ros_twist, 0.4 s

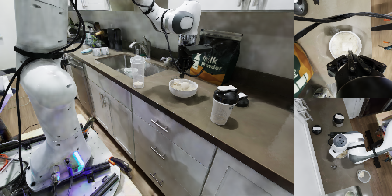R 615 -34 123, -1 0 -100, -97 26 1, 3. Camera -23 -494 432, 55 66 -51, 77 -64 0

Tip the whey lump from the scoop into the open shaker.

twist: {linear: {x: 0.002, y: -0.001, z: -0.001}, angular: {x: 0.00, y: 0.00, z: 0.00}}
gripper: {position: 0.000}
